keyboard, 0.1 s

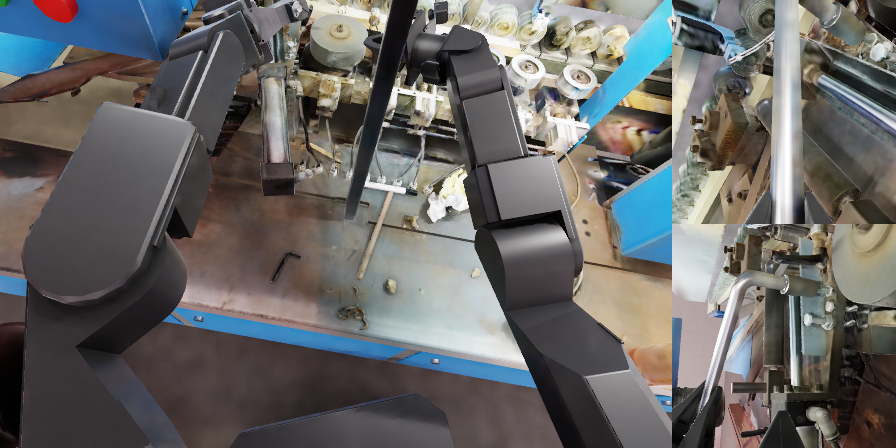R 101 417 568, -81 28 52, 35 94 3, 0. L -110 398 562, -3 46 89, 39 83 -41, 14. Camera 766, 8 89 44, 100 -9 0

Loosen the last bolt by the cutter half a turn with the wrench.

L> d2 f2 s2 q1 x14
